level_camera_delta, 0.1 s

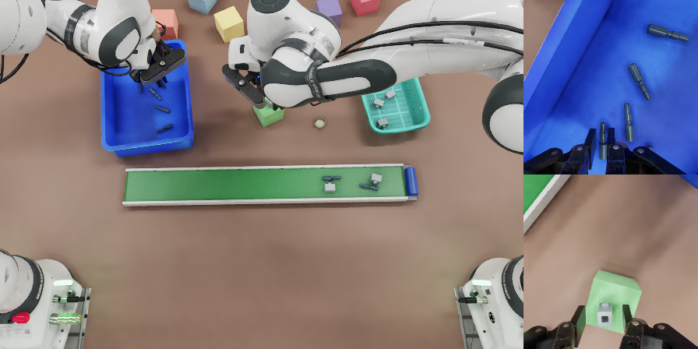R 5 948 542, 0 100 0, -69 0 73, 41. L -294 1004 635, 0 100 0, -77 0 -63, 13. Camera 1038, -2 94 34, 100 2 0

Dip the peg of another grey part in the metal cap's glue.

R495496505500501501499 L500500500500500500501
